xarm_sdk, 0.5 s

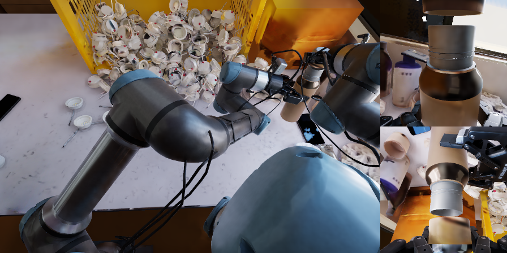R 566 -453 338, 77 -21 -60, 19 98 -10, 57. L 534 -461 201, -9 -96 -27, -98 4 20, 77. Camera 77 -6 759, 50 -4 -87, -4 -100 3
right.set_servo_cartesian([565.8, -453.0, 337.7, -170.9, 52.4, 176.1])
right.set_gripper_position(552)
left.set_servo_cartesian([533.8, -461.1, 201.1, 143.4, -70.7, -57.1])
left.set_gripper_position(746)

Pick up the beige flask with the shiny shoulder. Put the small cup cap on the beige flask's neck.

right.set_servo_cartesian([564.2, -455.3, 331.1, -171.4, 52.7, 175.6])
right.set_gripper_position(166)
left.set_servo_cartesian([533.8, -461.1, 201.2, 143.7, -70.6, -57.3])
left.set_gripper_position(354)
